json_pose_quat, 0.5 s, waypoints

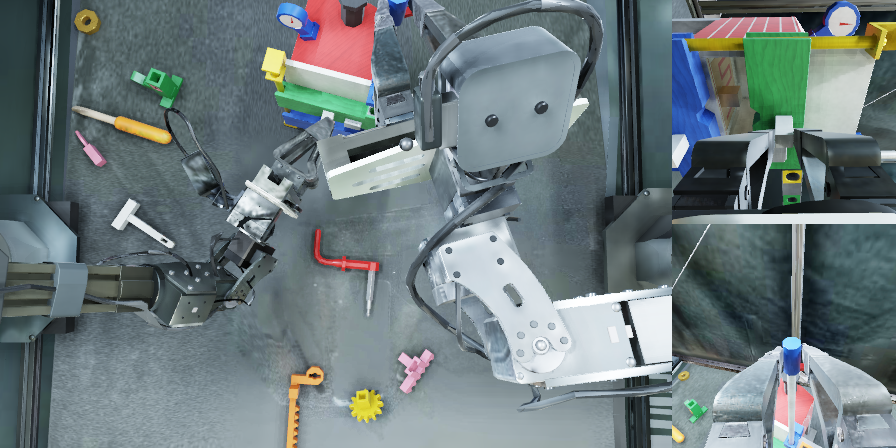R 164 -42 414, 95 26 -17, 26 -96 0, 14. L 159 17 152, 86 -52 1, -2 -1 100, 13. Camera 2 -2 719, 8 1 -100, -1 -100 -1
{"right": {"position": [0.164, -0.042, 0.414], "rotation": [0.085, -0.757, -0.102, -0.640], "gripper": 0.014}, "left": {"position": [0.159, 0.017, 0.152], "rotation": [0.617, 0.615, 0.340, 0.354], "gripper": 0.013}}

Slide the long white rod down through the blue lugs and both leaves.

{"right": {"position": [0.164, -0.042, 0.403], "rotation": [0.085, -0.756, -0.101, -0.641], "gripper": 0.000}, "left": {"gripper": 0.000}}
